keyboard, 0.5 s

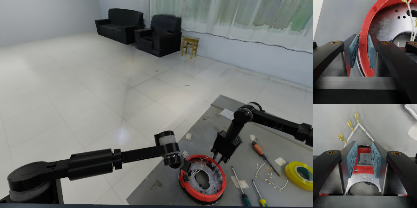R 345 729 387, 0 100 0, 61 0 -80, 21. L 161 717 365, 31 85 42, 83 -3 -56, 15. Base. Camera 793, 0 64 77, 100 -1 0

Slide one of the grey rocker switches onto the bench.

R> d1 s1 x10 L> x7
